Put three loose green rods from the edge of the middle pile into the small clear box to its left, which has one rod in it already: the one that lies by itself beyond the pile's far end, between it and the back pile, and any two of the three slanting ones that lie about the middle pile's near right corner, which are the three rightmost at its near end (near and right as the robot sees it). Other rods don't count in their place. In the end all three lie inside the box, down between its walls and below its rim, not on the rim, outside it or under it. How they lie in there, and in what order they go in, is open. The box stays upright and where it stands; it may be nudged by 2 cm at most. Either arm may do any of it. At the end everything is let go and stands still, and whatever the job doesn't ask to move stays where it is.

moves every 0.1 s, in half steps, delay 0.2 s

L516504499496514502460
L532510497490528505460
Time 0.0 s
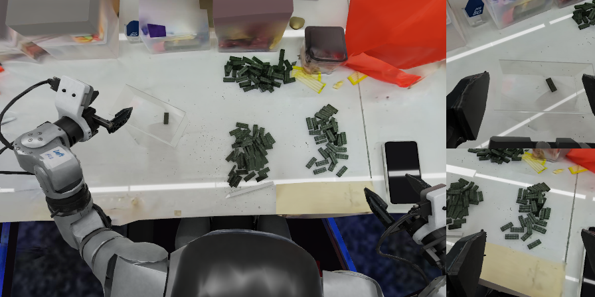C580 R578630256473560576595503531080e575623191 L445636300538562569590494456080e436628236

L542512498489540507473
L542512498489544507492
L542514496489544509500
L542514494489544509500e483462512
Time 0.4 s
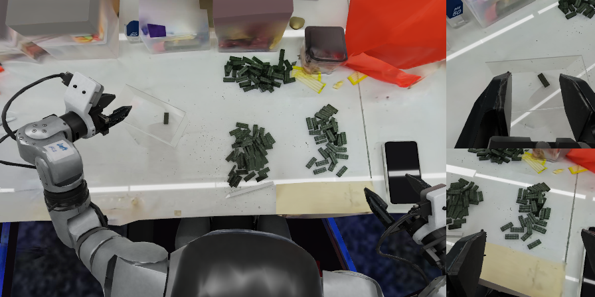C580 R578630256473560576595503531080e575623191 L450637300546566559582494443040e435625237

L542514494489544511500e483458514
L542512496489546509500
L544514498491546509500
L538516494491544511500
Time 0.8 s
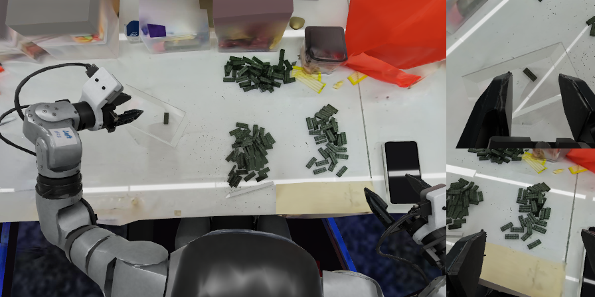C580 R578630256473560576595503531080e575623191 L456639299555573540564495423039e433619240

L535518493491544513500
L534516495493542515500e505468528
L530516497496542516500e505468530
L535516493493542513500
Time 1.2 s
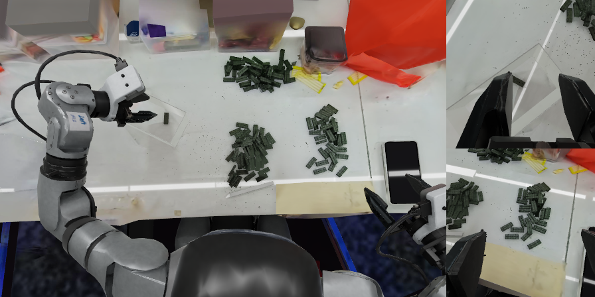C580 R578630256473560576595503531080e575623191 L464642299558578521541494409039e434616246

L538518494495544513500
L534518495497544514500
L528516497500542518500
L530514499501542516500e521480532
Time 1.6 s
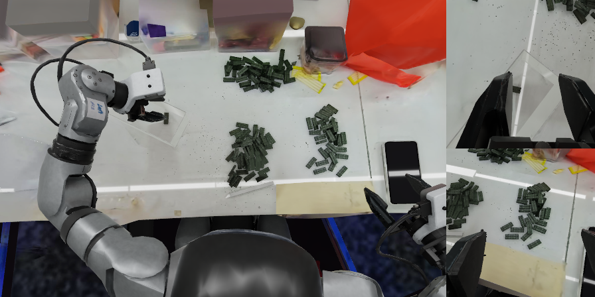C580 R578630256473560576595503531080e575623191 L471645298554584501512493401039e437612252

L530512501503542516500e521478532
L532514497501542514500
L536516497503542514500
L534512501505544514500
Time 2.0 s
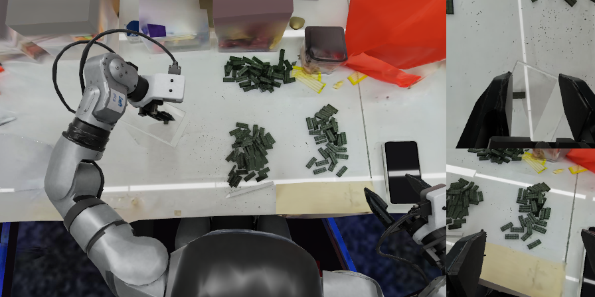C580 R578630256473560576595503531080e575623191 L476647297545589490490494401039e441610257

L530510503507544515500
L530510503507544513500
L530512503509542513500
L532512503509542513500
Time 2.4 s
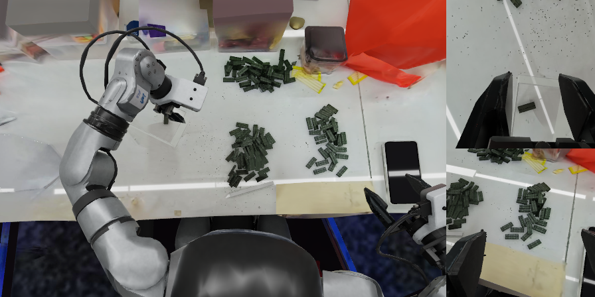C580 R578630256473560576595503531080e575623191 L482650297534592481464494407039e446609262

L533510505511542513500e532482521
L531510505513544511500e532478521
L532512503513544509500
L536512501511544507500
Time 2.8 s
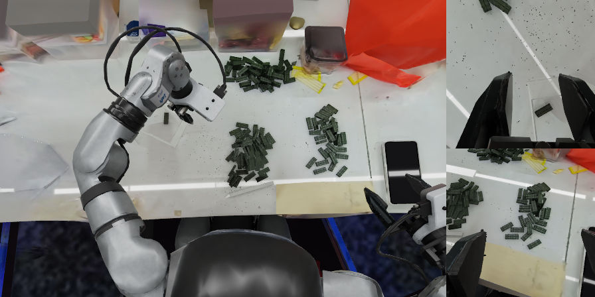C580 R578630256473560576595503531080e575623191 L487653297520596479441494419039e452608266

L537510505515542507500
L533510509517542508500
L535508509517544506500e536482515
L535508511517544506500e538478515
